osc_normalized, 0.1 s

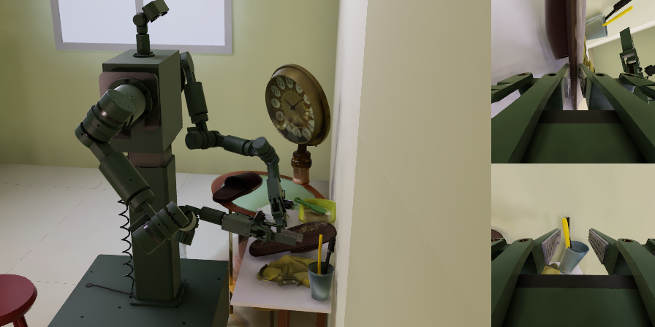R 513 -367 167, 93 -36 -5, -34 -90 26, 48. L 468 -154 68, 15 -89 -44, -25 -46 85, 14. Camera 518 -1775 908, -10 93 -34, 99 10 0

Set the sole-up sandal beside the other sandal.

[0.000, 0.000, 0.000, 0.000, 0.000, 0.000, -0.17, -0.001, -0.005, 0.016, 0.000, 0.000, 0.000, 0.95]
